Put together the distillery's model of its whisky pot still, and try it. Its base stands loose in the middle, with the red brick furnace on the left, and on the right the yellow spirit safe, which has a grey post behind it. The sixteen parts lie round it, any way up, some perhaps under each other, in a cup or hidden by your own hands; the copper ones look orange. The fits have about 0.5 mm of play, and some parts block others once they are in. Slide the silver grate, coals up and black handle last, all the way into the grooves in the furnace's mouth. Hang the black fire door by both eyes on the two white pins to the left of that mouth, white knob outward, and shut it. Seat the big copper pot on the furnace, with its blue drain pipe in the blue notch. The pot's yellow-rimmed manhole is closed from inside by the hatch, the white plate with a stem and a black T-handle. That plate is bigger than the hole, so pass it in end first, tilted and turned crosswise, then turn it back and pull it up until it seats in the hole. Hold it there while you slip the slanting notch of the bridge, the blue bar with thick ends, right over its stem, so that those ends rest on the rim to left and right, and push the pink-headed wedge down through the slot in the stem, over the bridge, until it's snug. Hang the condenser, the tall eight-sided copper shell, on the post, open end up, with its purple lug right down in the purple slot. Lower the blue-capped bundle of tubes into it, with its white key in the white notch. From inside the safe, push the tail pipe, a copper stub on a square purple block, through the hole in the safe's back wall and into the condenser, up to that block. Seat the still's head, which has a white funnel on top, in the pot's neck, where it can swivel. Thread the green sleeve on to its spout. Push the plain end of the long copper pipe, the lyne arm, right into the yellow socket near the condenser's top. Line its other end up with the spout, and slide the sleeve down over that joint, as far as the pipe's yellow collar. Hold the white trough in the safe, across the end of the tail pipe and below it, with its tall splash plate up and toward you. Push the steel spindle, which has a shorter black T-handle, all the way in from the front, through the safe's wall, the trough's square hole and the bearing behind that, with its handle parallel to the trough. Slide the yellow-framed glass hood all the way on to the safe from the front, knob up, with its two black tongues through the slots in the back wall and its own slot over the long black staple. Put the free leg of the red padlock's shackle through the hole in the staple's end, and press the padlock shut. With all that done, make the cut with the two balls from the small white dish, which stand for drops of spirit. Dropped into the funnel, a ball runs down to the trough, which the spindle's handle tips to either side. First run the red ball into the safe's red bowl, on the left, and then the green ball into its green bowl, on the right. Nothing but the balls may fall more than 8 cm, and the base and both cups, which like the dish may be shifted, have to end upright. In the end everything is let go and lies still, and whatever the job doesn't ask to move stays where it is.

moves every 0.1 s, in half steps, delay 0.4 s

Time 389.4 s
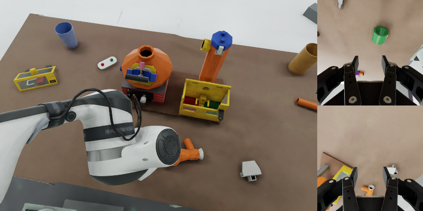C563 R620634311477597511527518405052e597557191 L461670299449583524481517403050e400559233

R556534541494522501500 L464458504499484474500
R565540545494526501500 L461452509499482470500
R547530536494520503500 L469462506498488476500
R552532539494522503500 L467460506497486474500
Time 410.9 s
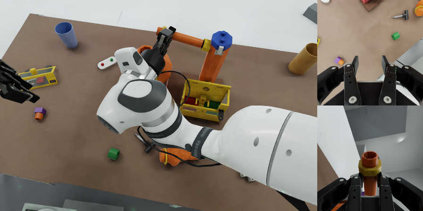C563 R512617373544504590518402495027e571576242 L418621318525597507563489423050e364573201

R503500493
R503500495
R503500495
R505500495
R505500495
R503500495
R503500495
R503500495
R503500495
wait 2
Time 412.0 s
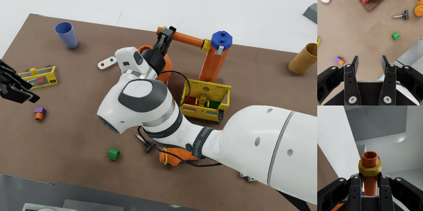C563 R512616373544504590518402495027e571575242 L418621318525597507563489423050e364573201

hold
hold
hold
R500502502
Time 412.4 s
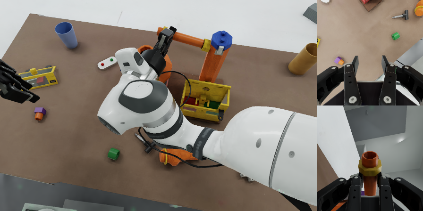C563 R512616372544504590518402495027e572575242 L418621318525597507563489423050e364573201

hold
hold
hold
hold
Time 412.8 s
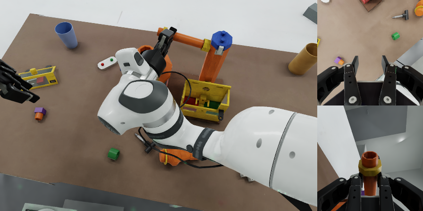C563 R512616372544504590518402496027e572575242 L418621318525597507563489423050e364573201

hold
R504500501
R510502500
R510502498
R514502497
R519504494
R519504494
R523506494
R523506494
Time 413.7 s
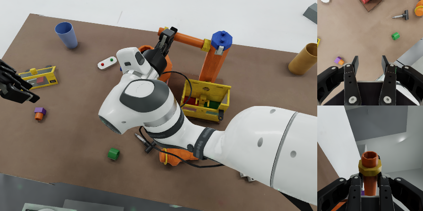C563 R513617372544505590518402496027e572575242 L418621318525597507563489423050e364573201

R519504494
R519504492
R521504492
R517504493
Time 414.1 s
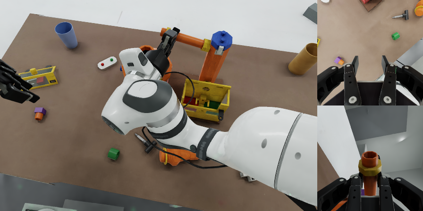C563 R515617372544505590518402496027e573574241 L418621318525597507563489423050e364573201

R519504492
R521504492
R523504494
R529506493
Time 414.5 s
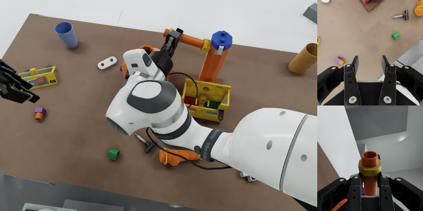C563 R518617372544505590519402496027e574573240 L418621318525597507563489423050e364573201

R535508494
R535508494
R535508494
R536508496502506500490
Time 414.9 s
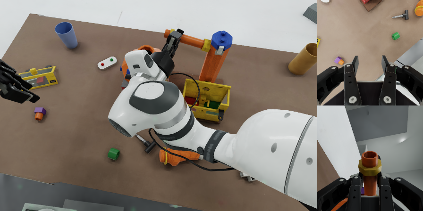C563 R518617371542505590519402497027e575572239 L418621318525597507563489423050e364573201

R536508496502506500490
R536508496502506500490
R536508497502506500490
R536508497502508498490
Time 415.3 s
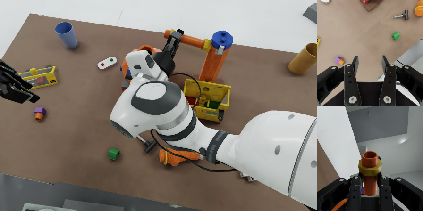C563 R518617371541505591519402497027e575571238 L418621318525597507563489423050e364573201

R536510497502508498490
R536510497502508498490
R528508499502506498490
R522506498
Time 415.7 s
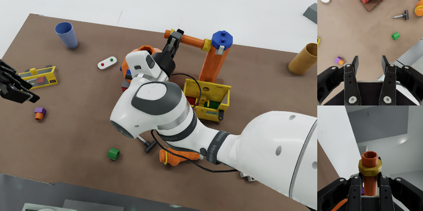C563 R518617371541505591520402497026e575571238 L418621318525597507563489423050e364573201

R518504499502504500490
R512504500
R506502499500502500490
R500500500
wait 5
R500500500500500500514
R500500500500500500512
R500500500500500500512
R500500500500500500508
hold
hold
hold
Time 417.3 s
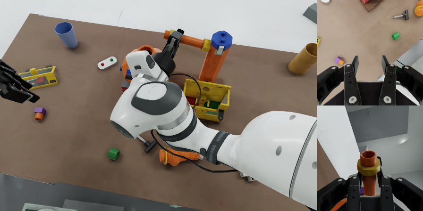C563 R518617371541506591520402497035e575571238 L418621318525597507563489423050e364573201

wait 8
R494498491
R491496481
R483496464
R479496449
R477498427493502497500
R474500411487502496500
R478504400481502493540
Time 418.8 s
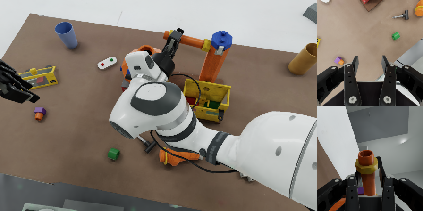C563 R517617370541506591520402497039e575571237 L418621318525597507563489423050e364573201

R485508395476500490540
R494508410478500490540
R502520412476500490536
R505532414474500491524
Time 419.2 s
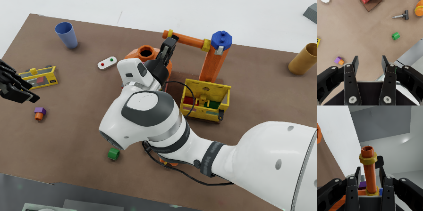C563 R512617362541510591521402501039e575569234 L418621318525597507563489423050e364573201

R505540414472498491511
R501548414472496491500
R501552414472494491500
R501556414470494491500
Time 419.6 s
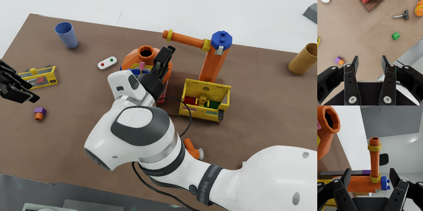C563 R510619348542519589519403512081e575566227 L418621318525597507563489423050e364573201

R501558414470494491500
R501556416470494493500
R499556417470492493500
R499556417470492493500
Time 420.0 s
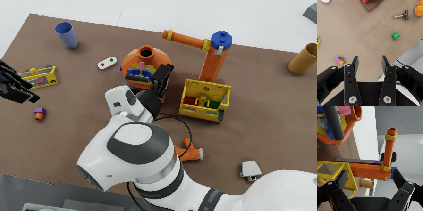C563 R510626338543529585518405524087e576564222 L418621318525597507563489423050e364573201

R499554417472490493500
R499554417472490493500
R499554417473490495500
R499554417471490495500
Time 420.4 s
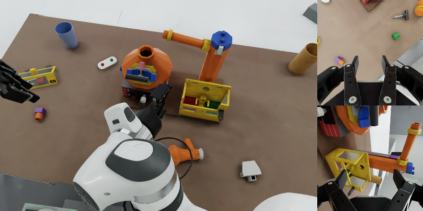C563 R509637324543543580515410540087e576562216 L418621318525597507563489423050e364573201

R499552417471490495500
R499550415471488495500
R496548413473488497500
R497546415473488497500
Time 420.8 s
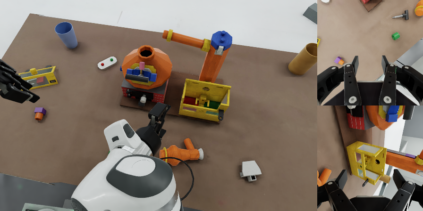C563 R509646312542553574513416553087e577561212 L418621318525597507563489423050e364573201

R499548415473486497500
R501548416471486497500
R503540428475486498500
R509544448474486501500
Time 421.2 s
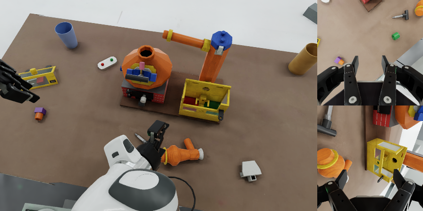C563 R508655300540564566510425566087e577560208 L418621318525597507563489423050e364573201

R514546463476486500500
R514536477480488500500
R515532495484490501500
R513528506486490501500
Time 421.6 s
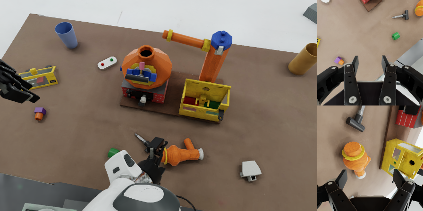C563 R508664288538572558507436576087e578559205 L418621318525597507563489423050e364573201

R512526510488490502500
R510524510490492502500
R507522507490494502500
R505520507492494501500
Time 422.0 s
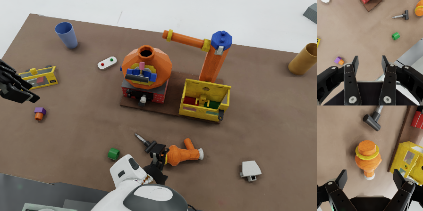C563 R510670285536577552504443582087e578559204 L418621318525597507563489423050e364573201

R501520508492494501500
R501522508492494501500
R500524510492492499500
R497520509492492499500
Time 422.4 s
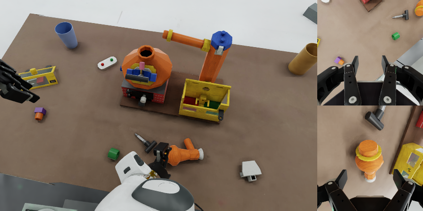C563 R512673287535579550503445584087e578559205 L418621318525597507563489423050e364573201

R495518507494492501500
R493514507494494501500
R493512505494494501500
R493512505496494501500
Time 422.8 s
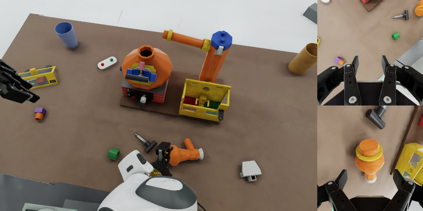C563 R513674287535580549503446584087e579559205 L418621318525597507563489423050e364573201

R491512506496494501500
R493510505496494501500
R495508505
R497504505
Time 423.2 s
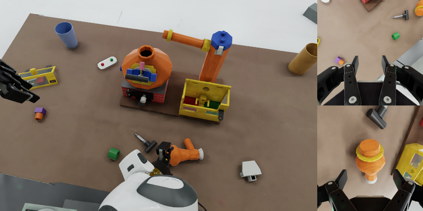C563 R513675287535580549503447585087e578559205 L418621318525597507563489423050e364573201

R499500504
R498496502
R498496502
R498496502
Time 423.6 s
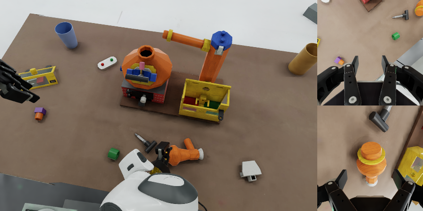C563 R512677288534581548502449586087e578559206 L418621318525597507563489423050e364573201

R498496502
R498496502
R498496502
R498496502
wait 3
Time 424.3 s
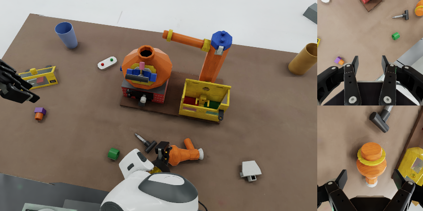C563 R512677288533581548501449586087e578559207 L418621318525597507563489423050e364573201

hold
R503504504
R505510507
R511522514
R516534519
R518546521
R520554519
R516548511496504503500
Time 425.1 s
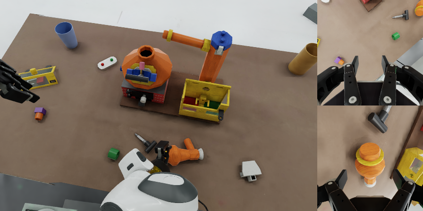C563 R512676289533581549500448586087e578560207 L418621318525597507563489423050e364573201

R514544508
R511536506
R511532506
R511530504
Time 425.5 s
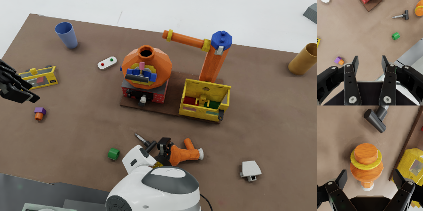C563 R514680293533580549499448585087e578560211 L418621318525597507563489423050e364573201

R509524503
R509526503
R509526503
R511528504
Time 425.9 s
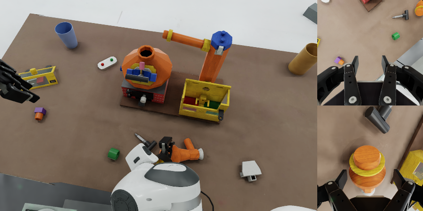C563 R516684294533581549499449586087e578561214 L418621318525597507563489423050e364573201

R509526503
R508522501
R506518497
R506514497
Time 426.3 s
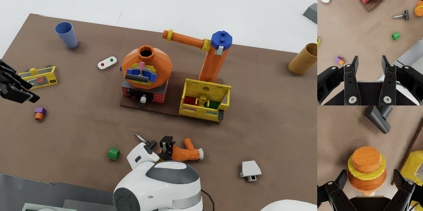C563 R516685295533581549499449586087e577561216 L418621318525597507563489423050e364573201

R503512495
R503512495
R505512495
R506510497
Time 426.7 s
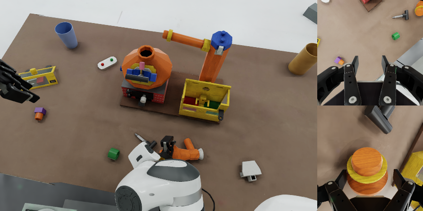C563 R517687296534581548499449586087e577562217 L418621318525597507563489423050e364573201

R504506499
R502502500
hold
hold
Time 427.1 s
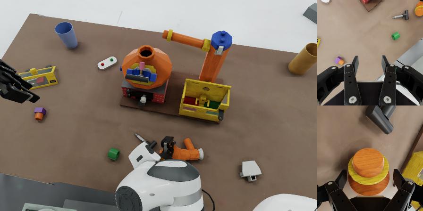C563 R517688296533581548500449586087e577562218 L418621318525597507563489423050e364573201

R500498500500500500460
R500498500500500498460
R500498500500500498460
R500500498500500498460
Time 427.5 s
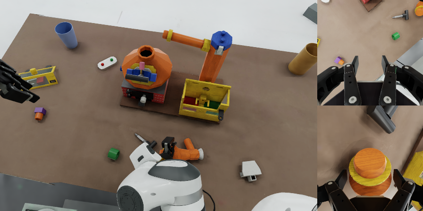C563 R517689296533581548501449586087e577562218 L418621318525597507563489423050e364573201

R500498500500500500460
R500498500500500500460
hold
hold
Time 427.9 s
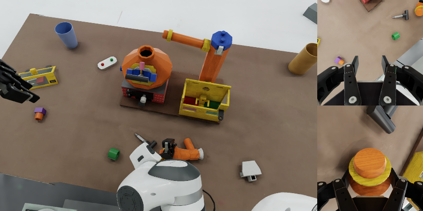C563 R517689296533581548501449586073e577562218 L418621318525597507563489423050e364573201

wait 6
R500486500
R500472500500502502490
R500452498502506512490
R500430498506510519490
R502410500508514531490
R508402497511516537490
R515400495512518543490
R521402492512520545490
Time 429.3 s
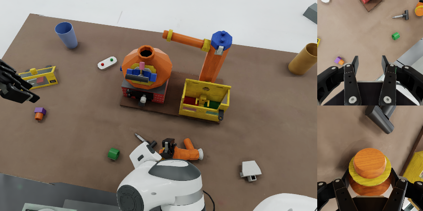C563 R516687296532582547504449586073e578562216 L418621318525597507563489423050e364573201

R521404492510522545490
R519404491508522545490
R512406488507522548490
R507408484505522548490
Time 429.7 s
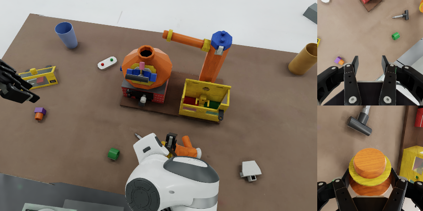C563 R514676297519586547522449583073e581559204 L418621318525597507563489423050e364573201

R505410485503522548490
R505412483501522549490
R503412483499520549490
R501414484497520551490
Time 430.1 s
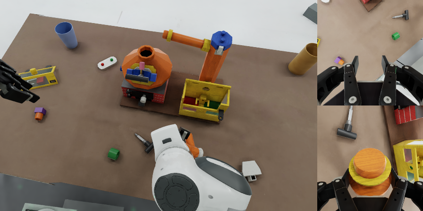C563 R515664298505587548545455577073e586558189 L418621318525597507563489423050e364573201

R501414484495520552490
R501414484493520550490
R499414482489518551490
R497414482489518551490
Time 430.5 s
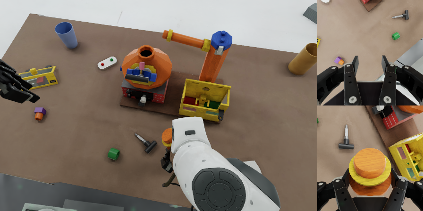C563 R515653298490587548564468570073e592559181 L418621318525597507563489423050e364573201

R496414480487518551490
R496414480485518552490
R494414481483516552490
R494414481481516552490
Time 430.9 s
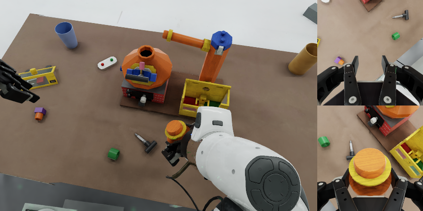C563 R515641298475585547578489562073e600560177 L418621318525597507563489423050e364573201

R492412481479516551490
R491410481477514551490e550516483
R486406480475514551490
R484404481472512550490
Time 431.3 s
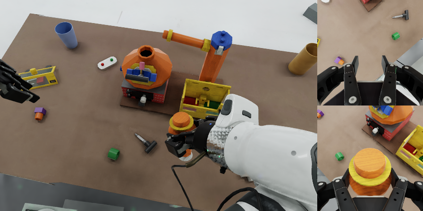C563 R515630298460580545584513553073e607561174 L418621318525597507563489423050e364573201

R484402481470512550490
R482402481469510550490
R480402481467510551490
R480400481464510549490
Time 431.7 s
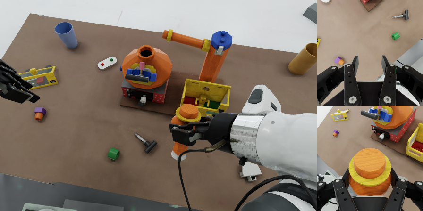C563 R515620298446573542583537542073e613562173 L418621318525597507563489423050e364573201

R478400482462508550490
R479398484462508550490
R475400486460506550490
R471404487460504548490
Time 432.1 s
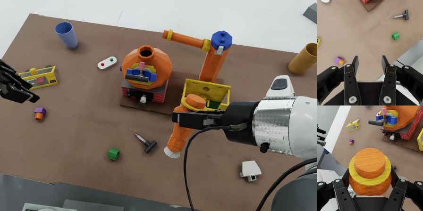C563 R515609298434565537575560529073e618563173 L418621318525597507563489423050e364573201

R466424490458504548490 L514498497
R460442495458502546490 L527496493498498500500
R459478499457500544490 L555492488496492499537
R458506506457500542490 L578488484493488497537
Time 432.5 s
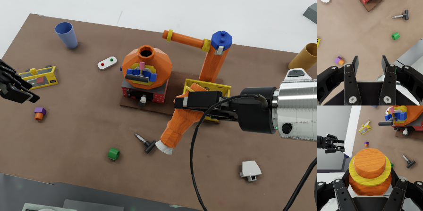C563 R513598298423556531561578512073e621564175 L418621318525597507563489423050e364573201

R465508506467498532490 L567490488495490497536
R469520506472498527490 L571488489495488497524
R473522499474496527490 L577484490493486495512
R477524496475496529490 L581480489493484493500
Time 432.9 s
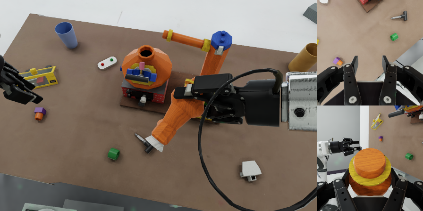C563 R510593297413544523544590493073e623564179 L422621317525597506564489424058e364572201

R483528495475494529490 L590478490493484493500
R485528495473494529490 L594476491493484493500
R485528495473494529490 L596476491493484493500
R485528495473494529490 L596476491493484495500
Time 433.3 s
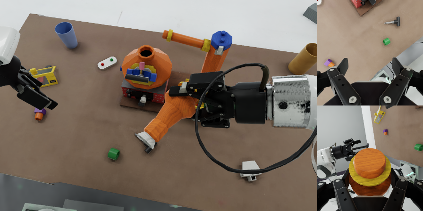C563 R507598299409537518532592478073e623563185 L433619314525597505567486427087e366571203

R483528495473494529490 L598476492493484495500
R483528497473496529490 L598474492493482493500
R484528499473494529490 L599474494493482493500
R486528499472494527490e469490540 L599474494493482493500
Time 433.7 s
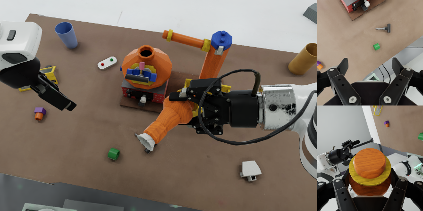C563 R507605299405528512523591464073e623562190 L446615311527596503572482433087e370569205

R486526501474494527490e463488541 L599474494493484493500e528480540
R487526504474494527490 L598474492493484493500e528480542
R487526506474494527490 L600474492491484494500
R487526506476494525490 L600476492491482494500
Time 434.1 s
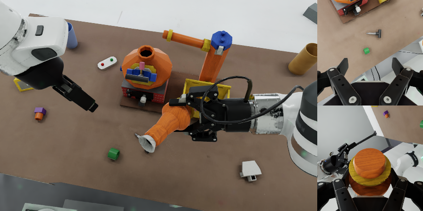C563 R506613298402519506514586450073e622561195 L460611307528596501576479438087e374566209

R485520509480496522490 L603478494491482494500
R485514509484496521490 L603480494491482494500
R485506509485498519490 L601480494493484493500
R486496511493500516490 L601490494491482494500
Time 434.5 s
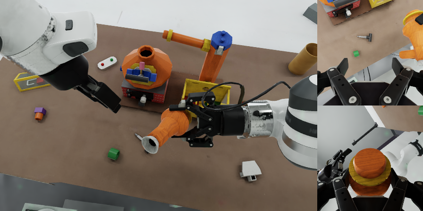C563 R506619297401510500508578438073e616560200 L473607304529596500579475444087e377563214

R488486510498500513490 L603502494491482494500
R488478510502502512490 L587508498491484496500
R488472512504502511490 L577526500491484496500
R488470512504502511490 L565536502491486494500
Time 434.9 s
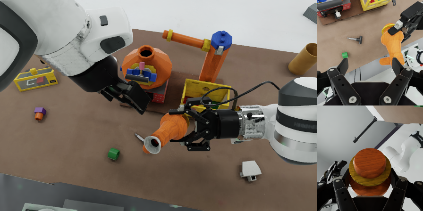C563 R506625297400504497506571429073e611559206 L487604301531595498583472451087e383561218

R488472512504502511490 L554538504493486493500
R490478510503502508490 L540540505495488495500
R494488509 L529538505495490495500
R497496505 L521538504497490494500
